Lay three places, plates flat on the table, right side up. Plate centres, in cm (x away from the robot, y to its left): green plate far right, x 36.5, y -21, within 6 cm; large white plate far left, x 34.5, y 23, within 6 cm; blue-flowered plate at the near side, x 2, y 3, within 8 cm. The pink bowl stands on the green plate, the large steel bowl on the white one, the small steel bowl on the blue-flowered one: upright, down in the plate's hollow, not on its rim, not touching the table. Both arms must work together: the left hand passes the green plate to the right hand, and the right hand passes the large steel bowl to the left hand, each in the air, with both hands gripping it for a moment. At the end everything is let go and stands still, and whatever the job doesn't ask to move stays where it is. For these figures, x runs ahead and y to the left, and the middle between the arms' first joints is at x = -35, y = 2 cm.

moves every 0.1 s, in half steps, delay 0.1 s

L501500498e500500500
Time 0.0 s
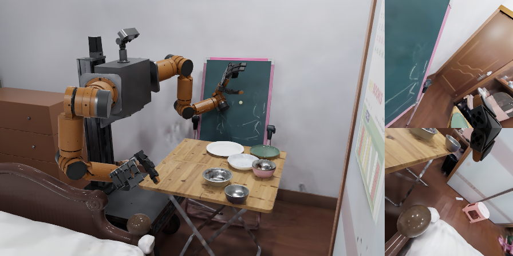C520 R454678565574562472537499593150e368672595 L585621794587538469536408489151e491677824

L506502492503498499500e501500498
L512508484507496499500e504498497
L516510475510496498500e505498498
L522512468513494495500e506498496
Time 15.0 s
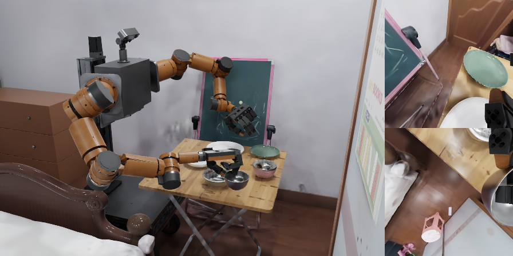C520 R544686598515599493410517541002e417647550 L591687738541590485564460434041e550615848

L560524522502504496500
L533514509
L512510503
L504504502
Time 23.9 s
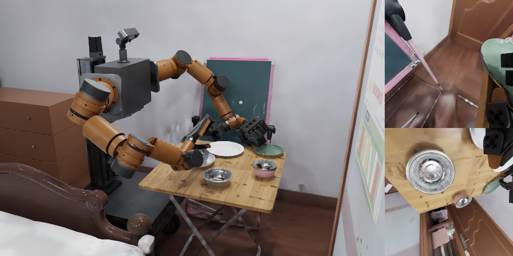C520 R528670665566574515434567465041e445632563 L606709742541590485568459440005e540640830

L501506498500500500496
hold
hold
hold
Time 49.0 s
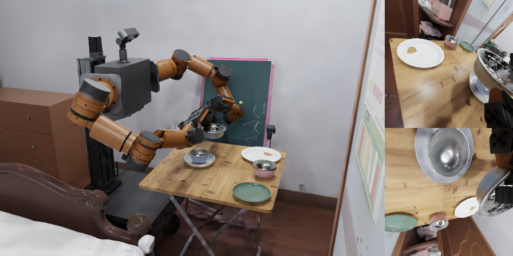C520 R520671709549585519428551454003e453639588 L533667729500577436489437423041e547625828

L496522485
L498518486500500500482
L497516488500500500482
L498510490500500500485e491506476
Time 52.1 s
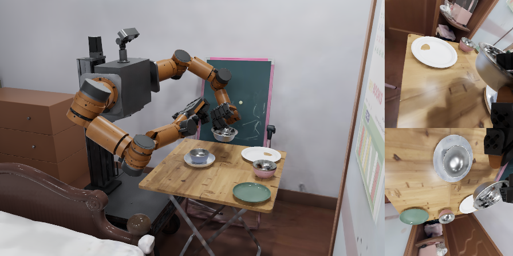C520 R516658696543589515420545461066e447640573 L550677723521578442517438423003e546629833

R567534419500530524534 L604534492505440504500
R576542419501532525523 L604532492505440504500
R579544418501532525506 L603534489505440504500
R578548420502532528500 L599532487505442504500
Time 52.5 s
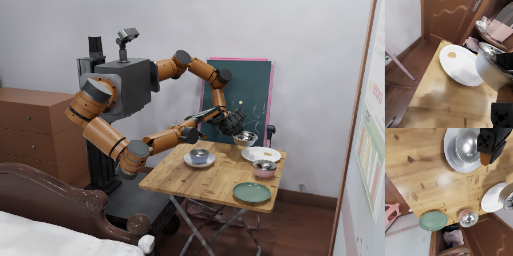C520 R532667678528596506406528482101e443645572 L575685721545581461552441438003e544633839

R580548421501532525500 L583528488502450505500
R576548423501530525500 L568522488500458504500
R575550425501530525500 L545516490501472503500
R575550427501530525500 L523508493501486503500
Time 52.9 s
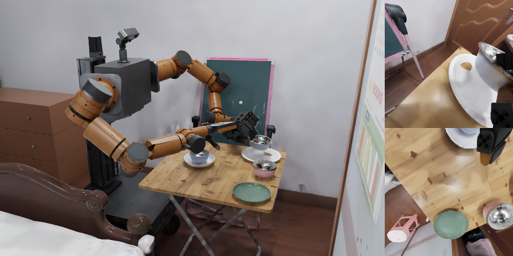C520 R550678659509600501401509507101e442649578 L591690719553582479571443457003e541639835

R561546441501526521500 L512506497502492501500
R552538452501522516500
R534526470501514512500
R518514484502506505500
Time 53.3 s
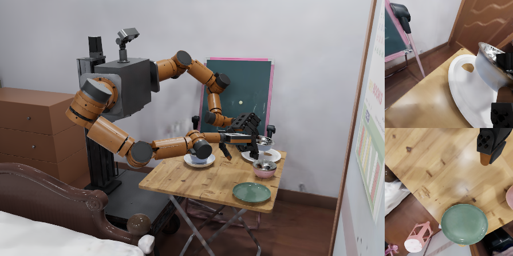C520 R561687648496600501403496523101e445650586 L593691718553583481572444459003e540641833

R509508491
R503502495
Re498508508
Re498508510
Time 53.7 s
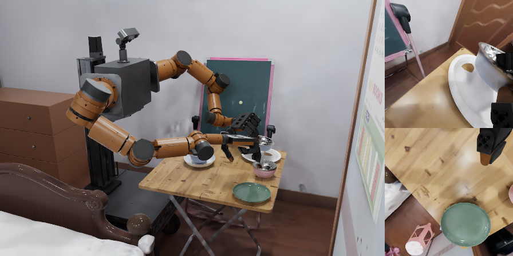C520 R563688647495600501403495524101e447649586 L593691718553583481572444459003e540641833

R498500504
hold
hold
hold
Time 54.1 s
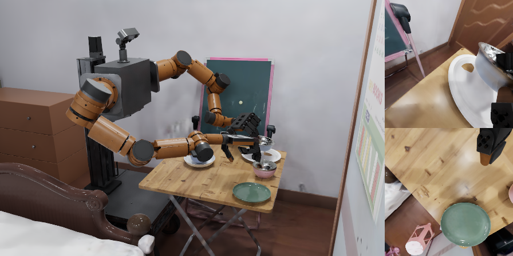C520 R563688647495600502403495524101e446649587 L593691718553583481572444459003e540641833

hold
hold
hold
R504508502 L501504498
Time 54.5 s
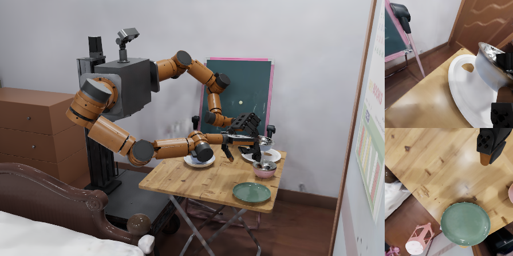C520 R563688647495600502403495524101e447648586 L593691718553583481572444459003e539641833

R505514503 L499510497
R509526500e516476494 L498522495
R513536502e527454491 L498532490499500497500
R512546493492500498500e519470507 L496536489
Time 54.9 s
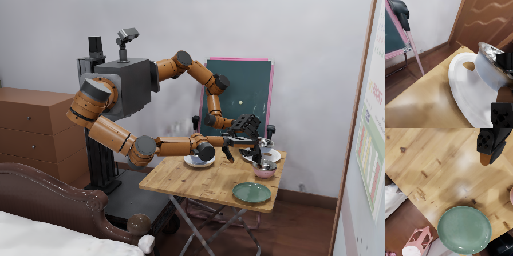C520 R564694648494600504403494524101e450644585 L593695717554582481572443460003e537644830

R507546499 L494536490501500498500
R497544496 L496526494
R492534494 L497520496
R482524491 L498512499501500498534
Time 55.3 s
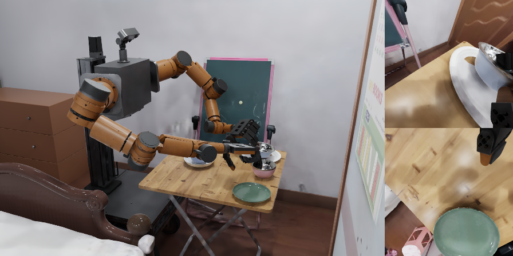C520 R564702647495600502403495525101e451642586 L592701716555582481571443460003e533647825

R474516490 L500504500501500498534
R468508489 L499500502500500500508
R462502486 L496498503
R460500486 L491494505
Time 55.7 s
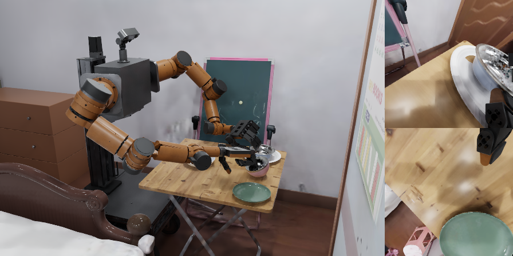C520 R557704645495600500403495524101e444649583 L592701716555581481571442460037e533648825

R462500486 L485490508
R461500488 L481478511
R461500488 L479468512
R469498490 L472458511
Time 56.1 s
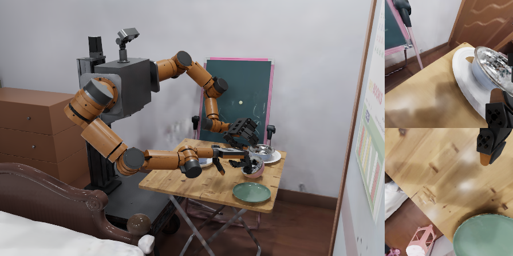C520 R549704641495600500403495524101e434658581 L588697718556581482571442460037e536645831

R478496494 L469452510
R492486498 L446452506499502502505
R503478504 L423454503
R512464508 L404464501
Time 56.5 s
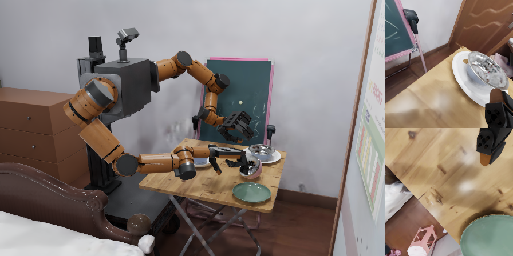C520 R547702641495600501403495524101e429663586 L576686719556581481571442459042e539642839

R518452509 L394472500
R531442515496498494500 L414480499
R543436521493494488500 L436488499
R549446528489490481460 L465494499
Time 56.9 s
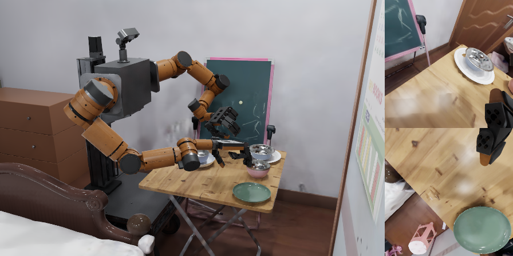C520 R553690644499600498402500522100e435660588 L557681720555581481571442459042e539642840

R553460532485488475460 L487498498
R539484525487490481481
R533502509485494484480e549428468
R519502498486496491500e521474499
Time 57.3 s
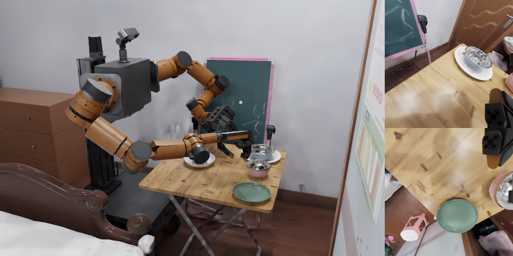C520 R563684650515598490402516515040e445648582 L556681719555581481571443459042e539642840

R504502502 Le509488486
Le509488486
hold
hold
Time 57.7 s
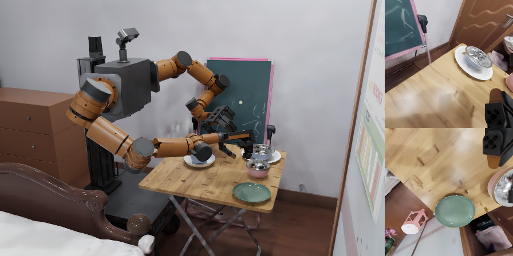C520 R563685650515598489402517514041e447645581 L555681719555581481571443459042e539641839

hold
hold
hold
hold
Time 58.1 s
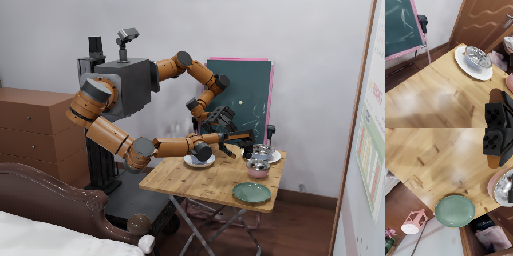C520 R563685650515598489402517514041e447645581 L555681719555581481571443459042e540641839

hold
R502506501500500500531
R504514500498500499531
R510530498495498502507
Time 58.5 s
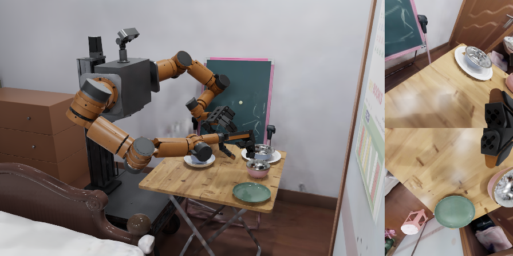C520 R564686650516598488402517514072e448644582 L555681719555581481571443459042e540641839

R512540499494498504500
R513544495493498501500
R509552500495498502500
R504548495
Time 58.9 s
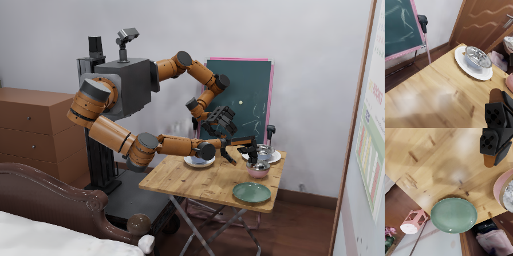C520 R566696650513598485402515512070e451641585 L555681719555581481571443459042e540641839

R499542497
R490532493
R480524491
R474514485
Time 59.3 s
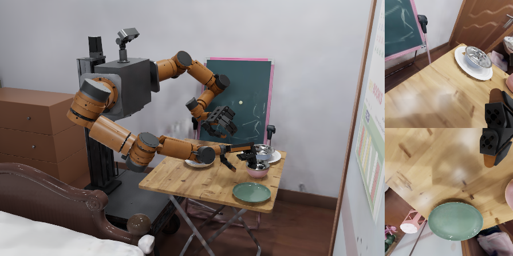C520 R564704649514598484402516511071e450643586 L555681719555581481571443459042e540641839

R467506482
R465502481
R465502481
R471498482
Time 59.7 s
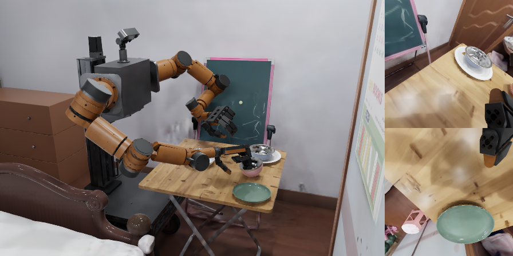C520 R556704645514598484402516511071e444647580 L555681719555581481571443459042e540641839

R477496487
R491488496
R504480502
R513464506
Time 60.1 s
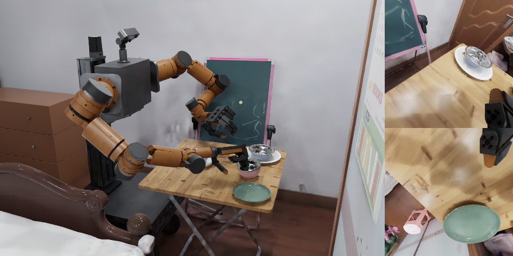C520 R554701644513598484402515511071e442649576 L555681719555581481571443459042e540641839

R518454509
R522446519504500497500
R527442528505502498500
R525452532505502498471
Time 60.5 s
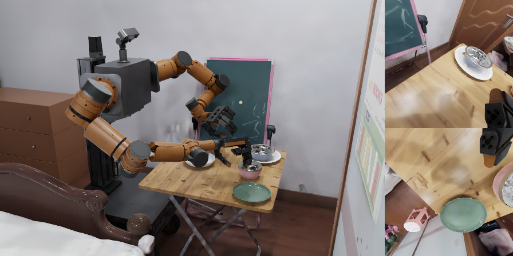C520 R559690647514598485402516512070e444647579 L555681719555581481571443459042e540641839

R521462534508502497471
R514478522
R507488512
R503496504
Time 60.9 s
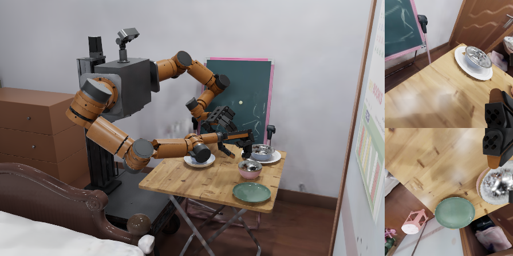C520 R562685652515598488402517514041e446647583 L555681719555581481571443459042e540641839

hold
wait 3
R501508503501500498500
R500516504
R500534504
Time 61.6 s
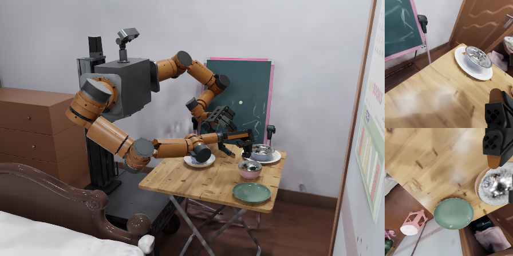C520 R562686653516598489403518514041e447647584 L555681719555581481571443459042e540641839

R501548507
R504554506
R506556507
R507544503
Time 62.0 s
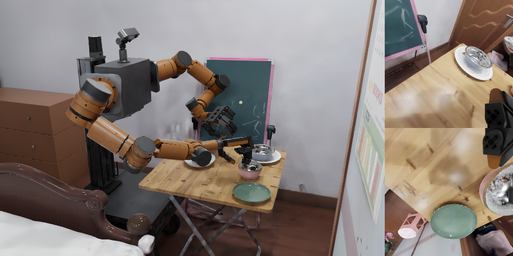C520 R563698654516598489403517514041e448646588 L555681719555581481571443459042e540641839

R508532502
R509522500
R510514498
R507510499500500500466
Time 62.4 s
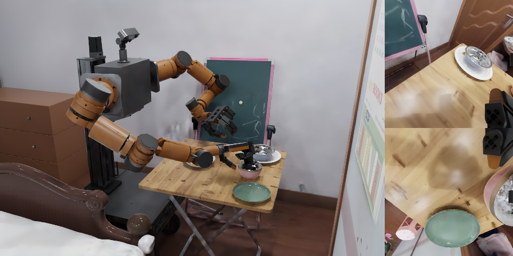C520 R565703654516598489403517514041e450645592 L555681719555581481571443459042e540641839

R504506500500500500466
hold
R500500500500500500505
R500498500
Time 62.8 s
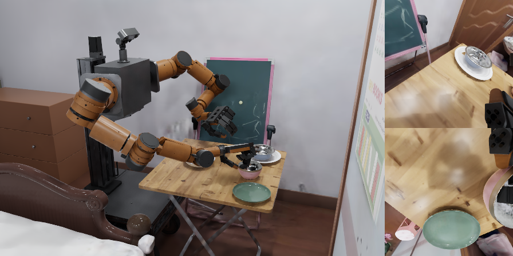C520 R566704654516598489403517514003e451644593 L555681719555581481571443459042e540641839

R500496500
R501488498
R500478500
R500466500
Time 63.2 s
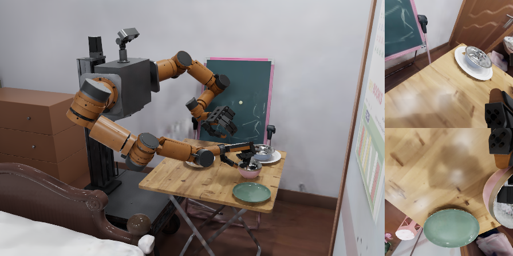C520 R566701654516598489403517514002e450644591 L555681719555581481571443459042e540641839

R500456500
R500454500
R500454500
R500466500
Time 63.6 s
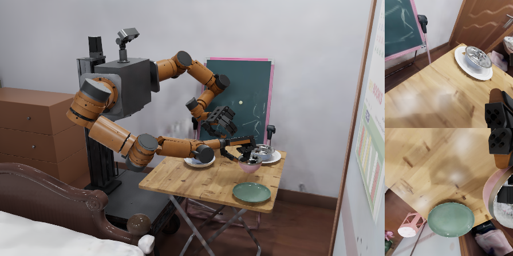C520 R566692654516598489402517514002e450644588 L555681719555581481571443459042e540641839

R503478499
R500490500
hold
hold
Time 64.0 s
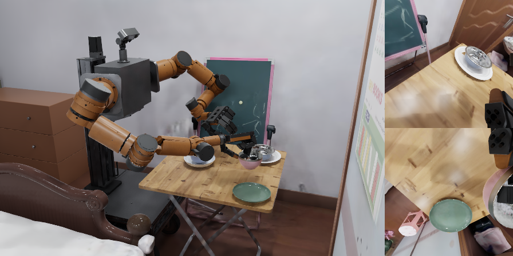C520 R566689654516598489403517514002e450643586 L555681719555581481571443459042e540641839

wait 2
R502498487
R501496474
R501494443498502499500
R499494418
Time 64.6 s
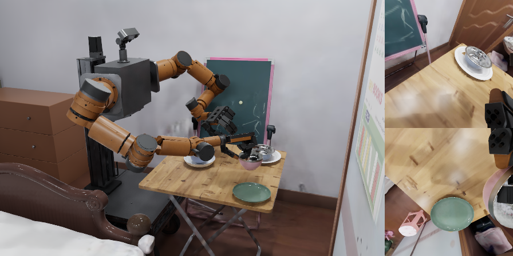C520 R566688648516598489403517515002e449641580 L555681719555581481571443459042e540641839

R495500398499504502500
R493502384
R489506384
R486510385496502498500
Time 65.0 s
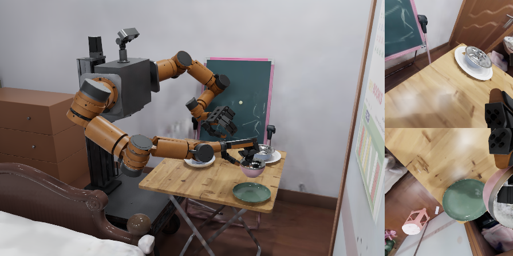C520 R564688625515598490403516516002e446635566 L555681719555581481571443459042e540641839

R485512406
R486512427497502501500
R491508454
R494506475
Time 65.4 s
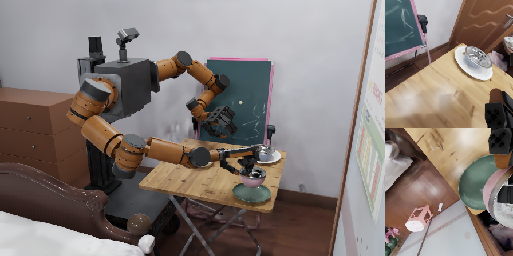C520 R561690609514598488403516517002e442631557 L555681719555581481571443459042e540641839

R498504490
hold
hold
hold
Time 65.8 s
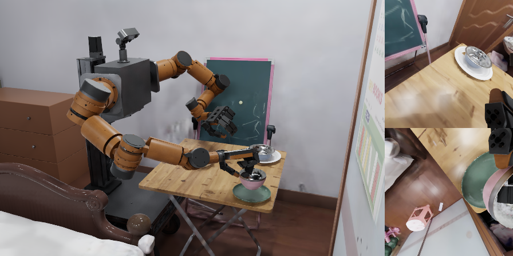C520 R561691607514598488403516517002e441631557 L555681719555581481571443459042e540641839

hold
R500506500
R500510500500502500500
R497522501
R497532501502504501500
R500534500
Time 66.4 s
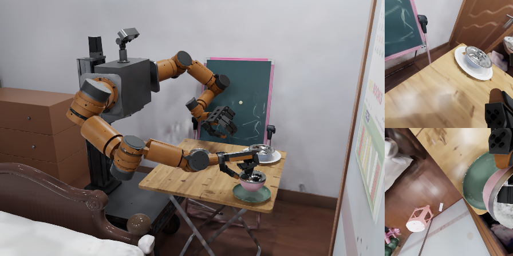C520 R561695607514598488403516519002e441633558 L555681719555581481571443459042e540641839

R499532502
R499522502
R499514502
R500508500499502502524
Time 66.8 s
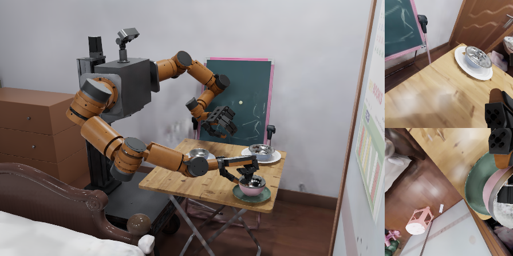C520 R561700607514598488403516520002e441636561 L555681719555581481571443459042e540641839

R500506500499502502524
R499500502500500500506
R497496501
R496488500
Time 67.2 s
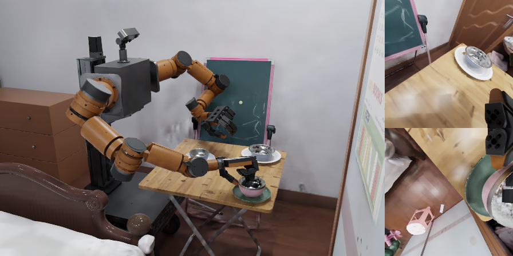C520 R560701608513598488403516520026e441636560 L555681719555581481571443459042e540641839

R494482499
R490470502
R488458503
R478444509502500501515
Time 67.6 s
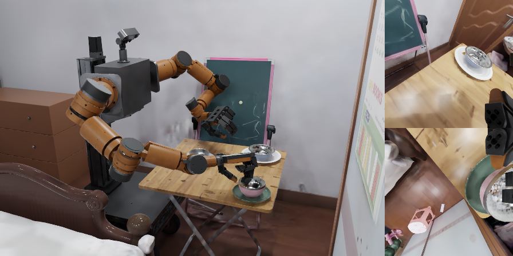C520 R558694608513598487403516520026e437636557 L555681719555581481571443459042e540641839

R470434517502500501515
R451432532
R435432544
R424446557
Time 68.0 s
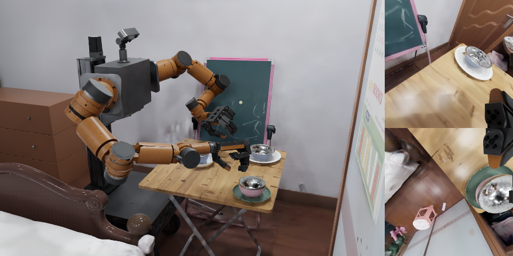C520 R548679614514598484403517519041e428645557 L555681719555581481571443459042e540641839

R419456563509500500500
R431468547507502499500
R454480531
R475492519e486514520
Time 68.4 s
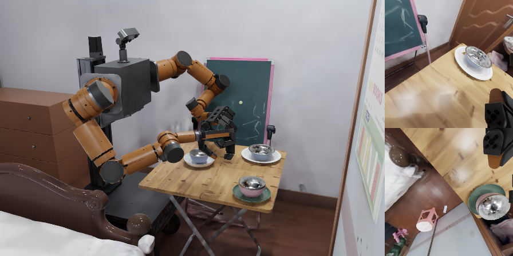C520 R533672625514598488403516520041e417665571 L555681719555581481571443459042e540641839

R492498507
hold
hold
hold
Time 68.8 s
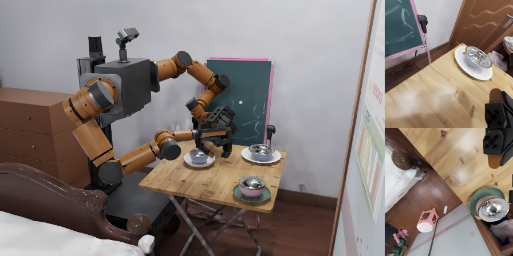C520 R532672626514598488403516520041e415666573 L555681719555581481571443459042e540641839

hold
hold
hold
hold
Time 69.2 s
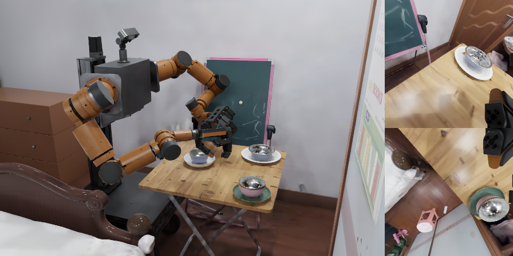C520 R532672626514598488403516520041e415666573 L555681719555581481571443459042e540641839

hold
hold
hold
hold
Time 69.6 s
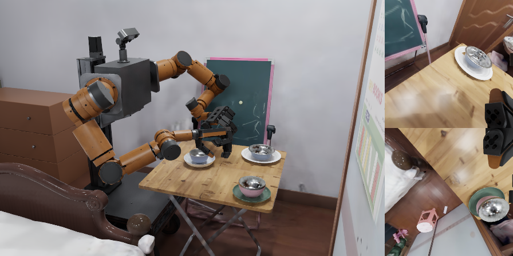C520 R532672626514598488403516520041e415666573 L555681719555581481571443459042e540641839

hold
hold
hold
hold
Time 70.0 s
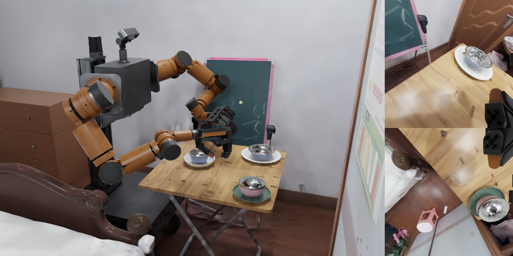C520 R532672626514598488403516520041e415666573 L555681719555581481571443459042e540641839

done
